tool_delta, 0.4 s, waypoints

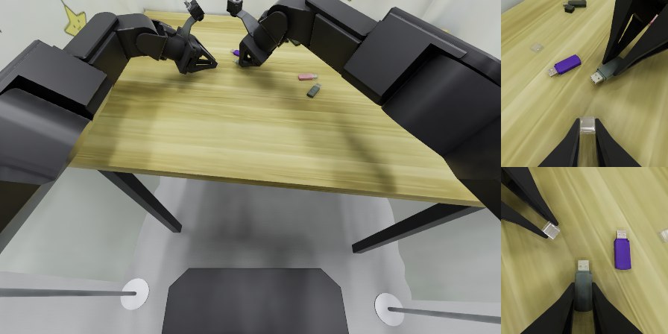R -12 367 530, -50 81 32, 51 -3 86, 17. L -99 371 529, 73 60 33, 42 -1 -91, 15. Base. Camera 395, 1 87 50, 100 -1 0

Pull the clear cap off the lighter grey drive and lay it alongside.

R505492504502501500483 L502502504500500501485 B500500500
